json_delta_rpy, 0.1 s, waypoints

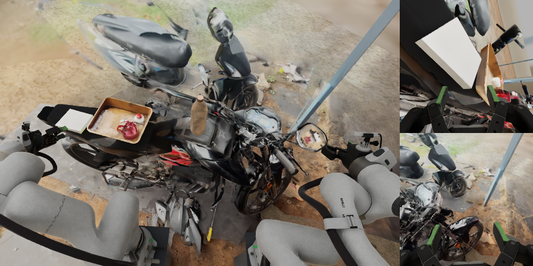R 354 -495 1199, 85 0 -53, 3 -100 4, 91. L 503 768 929, 78 -47 -42, 12 -54 83, 72. Camera -120 23 1950, 54 2 -84, 6 -100 2

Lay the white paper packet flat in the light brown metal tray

{"left": {"position": {"x": 8.4, "y": 12.0, "z": -13.5}, "rotation": {"roll": -11.5, "pitch": -1.6, "yaw": 12.9}, "grip": 0.79}}
